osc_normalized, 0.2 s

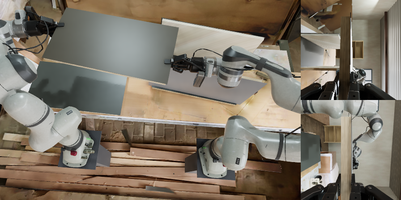R 330 -76 454, -1 100 0, 0 0 100, 20. L 508 469 452, 18 -98 0, 0 0 100, 20. Camera -193 -21 1274, 37 1 -93, 7 -100 2

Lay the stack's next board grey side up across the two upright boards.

[0.037, -0.179, -0.001, -0.001, -0.012, 0.006, 1.00, 0.033, -0.179, -0.001, 0.002, 0.000, -0.027, 1.00]
